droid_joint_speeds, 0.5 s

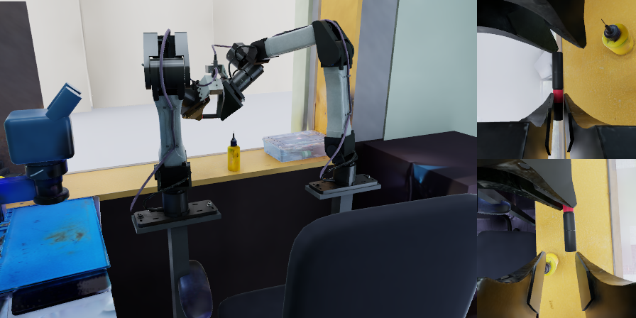R joints 28 97 82 -45 -44 -46, 300 20 182, 0 79 -61, 100 -4 -6, 39. L joints -13 69 49 -23 42 79, 305 90 186, 38 -77 -50, -77 4 -64, 12. Camera -935 463 474, 88 -36 -32, -38 -93 -1

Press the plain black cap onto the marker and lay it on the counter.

[-0.05, -0.03, 0.03, -0.11, -0.03, -0.07, 0.54, 0.08, 0.16, -0.12, 0.06, 0.08, -0.19, 1.00]
